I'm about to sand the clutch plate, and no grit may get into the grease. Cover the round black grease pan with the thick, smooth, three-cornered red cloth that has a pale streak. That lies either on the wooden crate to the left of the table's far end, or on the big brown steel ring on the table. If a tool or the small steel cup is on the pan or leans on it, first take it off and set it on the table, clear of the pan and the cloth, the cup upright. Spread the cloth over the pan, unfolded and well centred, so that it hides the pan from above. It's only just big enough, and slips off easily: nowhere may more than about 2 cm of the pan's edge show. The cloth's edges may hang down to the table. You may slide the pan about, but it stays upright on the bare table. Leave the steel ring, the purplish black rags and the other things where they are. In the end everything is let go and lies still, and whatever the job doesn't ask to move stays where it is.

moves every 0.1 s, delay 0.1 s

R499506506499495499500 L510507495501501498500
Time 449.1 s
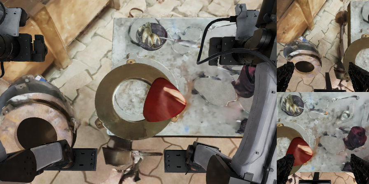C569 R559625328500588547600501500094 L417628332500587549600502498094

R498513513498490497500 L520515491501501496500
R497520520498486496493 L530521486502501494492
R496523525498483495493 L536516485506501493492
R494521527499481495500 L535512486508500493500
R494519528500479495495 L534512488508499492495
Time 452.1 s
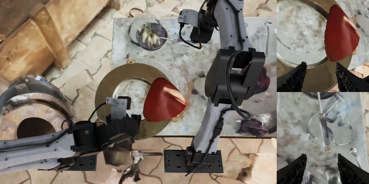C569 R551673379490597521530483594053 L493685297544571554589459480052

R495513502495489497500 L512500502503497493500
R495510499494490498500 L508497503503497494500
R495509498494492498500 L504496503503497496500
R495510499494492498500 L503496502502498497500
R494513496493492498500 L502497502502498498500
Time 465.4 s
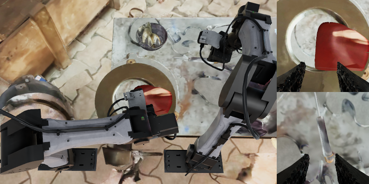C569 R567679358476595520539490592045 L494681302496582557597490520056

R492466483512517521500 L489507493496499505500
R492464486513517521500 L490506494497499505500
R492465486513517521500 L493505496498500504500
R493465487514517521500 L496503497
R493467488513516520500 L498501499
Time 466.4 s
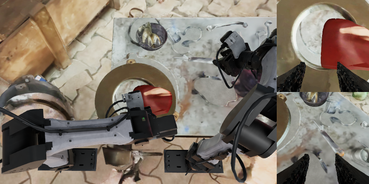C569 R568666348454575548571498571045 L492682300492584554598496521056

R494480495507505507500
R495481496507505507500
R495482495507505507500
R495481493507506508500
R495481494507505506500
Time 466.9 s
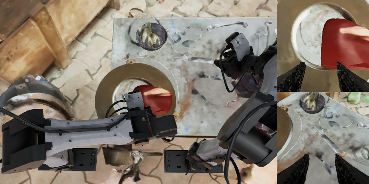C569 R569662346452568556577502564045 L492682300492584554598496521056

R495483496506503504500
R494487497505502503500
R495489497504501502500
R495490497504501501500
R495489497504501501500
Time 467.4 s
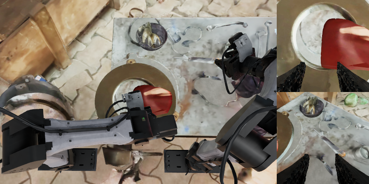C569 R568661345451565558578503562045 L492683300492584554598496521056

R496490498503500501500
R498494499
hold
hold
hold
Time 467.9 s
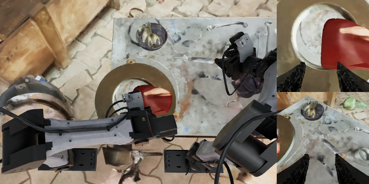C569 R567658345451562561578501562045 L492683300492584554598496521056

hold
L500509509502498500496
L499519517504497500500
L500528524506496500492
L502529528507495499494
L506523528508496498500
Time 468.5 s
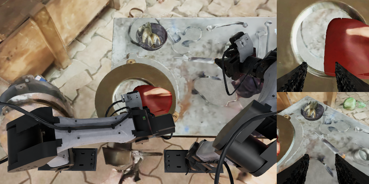C569 R567658345451562561578501562045 L489690303486582555597499525047

L509512521507498496500
L508510518506499496500
L507512515504500497500
L505512513503500499500
L504513510
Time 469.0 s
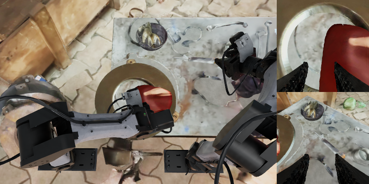C569 R567658345451562561578501562045 L490695309486579560596496528047

L504513508
L503513506
L503515506
L502517505
L502519504
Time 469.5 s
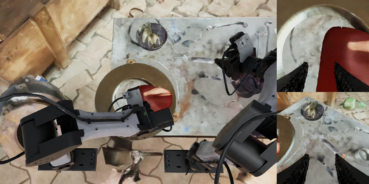C569 R567658345451562561578501562045 L490696311487577562596494528047

L501518502
L501517501497501500500
L500516500496501500500
L500516499495501501500
L499516499495501501500
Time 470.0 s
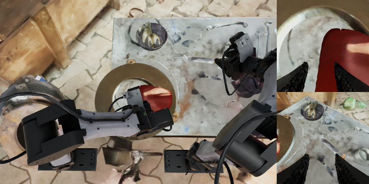C569 R567658345451562561578501562045 L490697312487576564596493527047

L499516499495500501500
L500516499495500501500
L499516499495500501500
L500516499495500500500
L500516499495500500500
L500516498495500500500
L500516498495500500500
L500516498495500501500
L500516498495500501500
L499513499495497498500
L500510499496494495500
L500510499496494495460
L500510499496495496460
L495512497494497499475
L498512495493498499491
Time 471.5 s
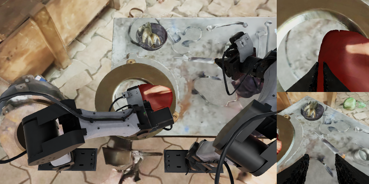C569 R567658345451562561578501562045 L491696313488575565595490530010

L498512495494498499492
L498512495494498499492
L498511496495498499492
L497510496495498500492
L498509496496499500492
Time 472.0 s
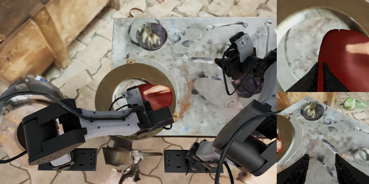C569 R567658345451562561578501562045 L491697313488576564594489531010

L498508496496500501492
L497507496496500501492
L497507496497500501492
L498507496497500501492
L497507496497500501492
L497507496497500501492
L497507496497500501492
L497507496497500501492
L497507496497500501492
L497507496497500501492
L498497497497500501492
L499488498497500501492
L500478500497500501492
L501469501497500501492
L502462505500502502492
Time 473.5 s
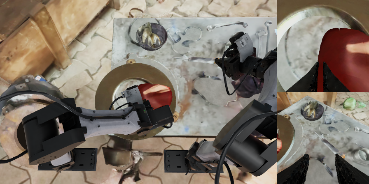C569 R567658345451562561578501562045 L491697312486579560594491533009

L505455508504504502492
L510449516509506502492
L514443522513508501492
L517439527516509501492
L518436530519509500492
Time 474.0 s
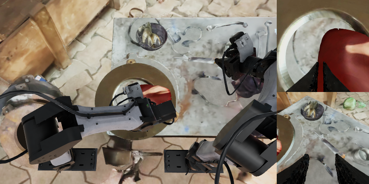C569 R567658345451562561578501562045 L490692312483581557595500530009

L517441528518507498492
L513447524517505497492
L513451522517503495492
L514451522517502494492
L514452522517502493492
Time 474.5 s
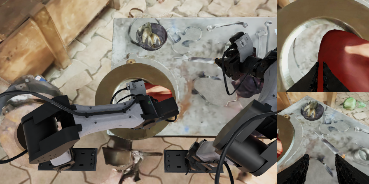C569 R567658345451562561578501562045 L491690314482579558597504525009

L514452521517501493492
L513456520516501493492
L512465518514500493492
L509477514512500495492
L503490508507499498492
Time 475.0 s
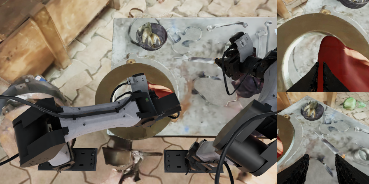C569 R567658345451562561578501562045 L494678319488573567597495523009

L499498504504499500492
hold
hold
L498503499
L498503498
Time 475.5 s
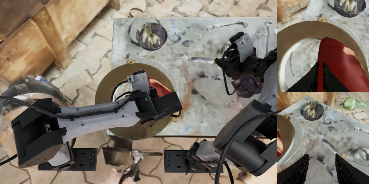C569 R567658345451562561578501562045 L495677320488570570597494523009

L498503498
L498503498
L498503498
L498503498
L498503498
L497503486501502501492
L496503475502504502492
L495502463503506501492
L496499458504507500492
L494497458505506500492
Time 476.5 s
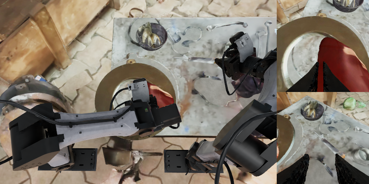C569 R567658345451562561578501562045 L495678311494569572599493515009

L491498459506504501492
L488499462506503502492
L485499465506503503492
L482503486506500503492
L481507506505498504492
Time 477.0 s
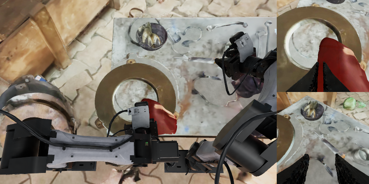C569 R567658345451562561578501562045 L497678295503565576599491504009

L481510521505497504492
L485510528504498502492
L490509529503500501492
L492509528
L494512526500502502492
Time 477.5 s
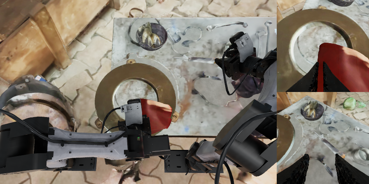C569 R567658345451562561578501562045 L490683304498563578599492509009

L496512524498503502492
L499510516497503502492
L501511511495504501492
L501513507494504500492
L500515506493503500492
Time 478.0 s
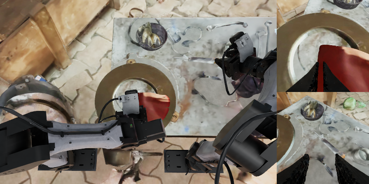C569 R567658345451562561578501562045 L488685312497562578599493509009

L500515503492503501492
L500517500491504501492
L499519498491504501492
L498521498490503501492
L498521497490503502492
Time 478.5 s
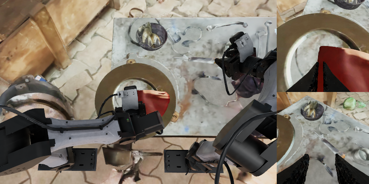C569 R567658345451562561578501562045 L487687314497564576599492510009

L499518498491503502492
L500516498493503502492
L499515497494503502492
L499514496494503502492
L499514496494503502492
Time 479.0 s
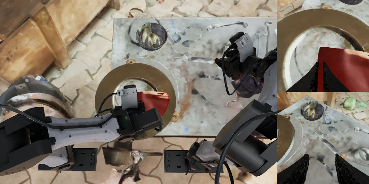C569 R567658345451562561578501562045 L487689315498567574599492509009

L499513496494502502492
L499513496495502502492
L499512496495502502492
L499510497496502502492
L499508498497501502492
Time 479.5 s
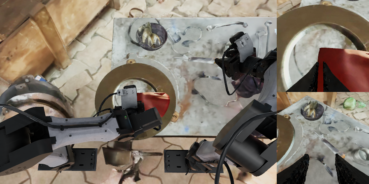C569 R567658345451562561578501562045 L487690314499570572599492508009

L499505499
L499503499
L499502499
L499502499
L499502499
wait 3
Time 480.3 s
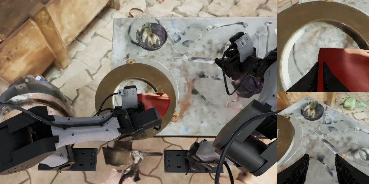C569 R567658345451562561578501562045 L487692314499571571599494508009

hold
L499501495
L499501492
L499501488
L499501486
L499501487500500501518
L497501490500500501518
L496500494500499502514
L495500496
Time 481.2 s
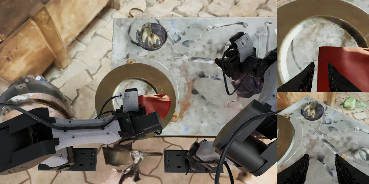C569 R567658345451562561578501562045 L488692311500571571599492507026

L495500496
L496499497
L497487495501500501509
L498476495501500501509
L501467482501499499512
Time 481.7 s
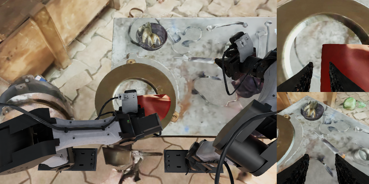C569 R567658345451562561578501562045 L486693309497572569600497507034

L506458471500498497508
L506464464500497496507
L500474467499495498500
L493484474499494499500
L493487480499494499500
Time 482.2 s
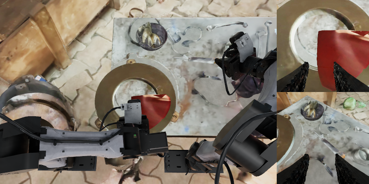C569 R567658345451562561578501562045 L490684296499574568600495506045

L496489486499495499500
L498490488499496499500
L500492489499496499500
L500494489
L500495490
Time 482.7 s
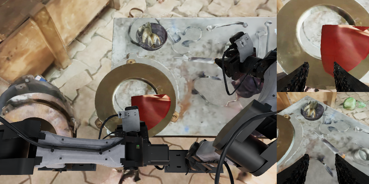C569 R567658345451562561578501562045 L489682290498574567599494510045

L500494491
L501494491499499500500
L501494491
L501494494
L500495497
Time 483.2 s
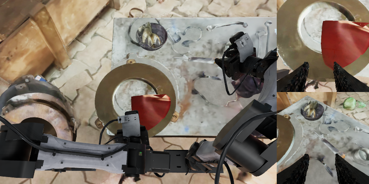C569 R567658345451562561578501562045 L489682287498575567599493511045

L500495499
L501495499
L501495499
L501495499
L501496500
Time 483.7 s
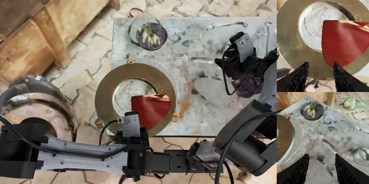C569 R567658345451562561578501562045 L489681287497575566599493511045

L500498500
hold
hold
hold
hold
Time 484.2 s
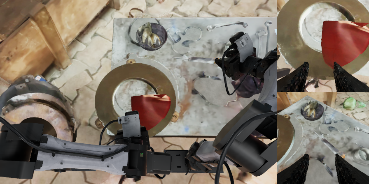C569 R567658345451562561578501562045 L489681287497575566599494511045

L502510504499497500500
L503519507499495500500
L504520508500494500500
L506520509500494497500
L507518509500494495500
L506515508500495494500
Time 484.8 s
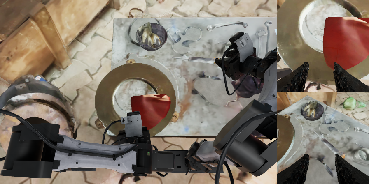C569 R567658345451562561578501562045 L490686288491575566599498515045

L504515507500496495500
L502515506500497496500
L499516506500498497500
L497517506
L496517507
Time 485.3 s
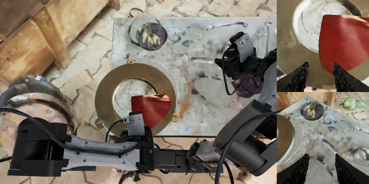C569 R567658345451562561578501562045 L491689289492575566598495517045

L497517507
L497515506
L498512505
L497509505
L497509505500499500460
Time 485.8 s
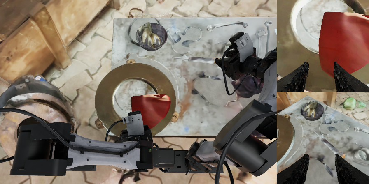C569 R567658345451562561578501562045 L491692289493575566598494518045

L496508505500499500460
L494508505500499501478
L495509502499500501489
L495508501499501502489
L495507500499501502489
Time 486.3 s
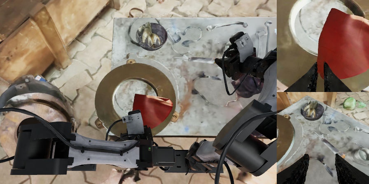C569 R567658345451562561578501562045 L492692291493574567598492519012

L496507499
L496507499
L496507499498500502490
L496507499498500502490
L496507499498500502490
L496507499498500502490
L496507499498500502490
L496507499498500502490
L496507499498501502490
L496507499498501502490
L496507498498500502490
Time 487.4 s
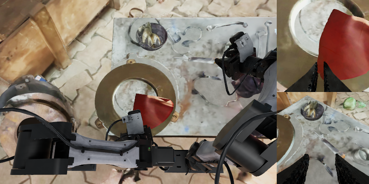C569 R567658345451562561578501562045 L491692291493573568598492519011

L496506498497500502490
L496506498497500502490
L496506498497500502490
L497496499499502502490
L498486501501504503490
L499476503503505503490
L500466505505506503490
